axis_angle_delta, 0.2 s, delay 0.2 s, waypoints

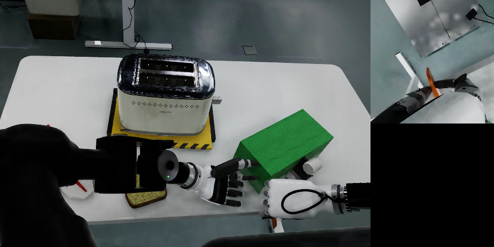R 241 -120 27, 0 0 -100, 49 87 -1, 2, tips 14 139 179, 21 164 203, 3 129 154, -17 138 147, -37 148 142. L 323 -74 99, 12 -97 21, -11 -23 -97, 45, tips -27 98 198, -31 176 207, -4 124 152, 14 136 145, 32 148 139. Camera -3 196 690, 62 -16 -77, -11 -99 12

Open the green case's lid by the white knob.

right position: 0.0 0.0 0.0; rotation: 0.01 0.99 0.15 0.2; gripper: 0.0; thumb: 0.0 0.0 0.0; index: 0.0 0.0 0.0
left position: 0.3 -0.6 0.1; rotation: 0.26 -0.23 0.94 0.3; gripper: 5.0; thumb: 0.1 0.1 0.0; index: 0.0 -0.1 0.0
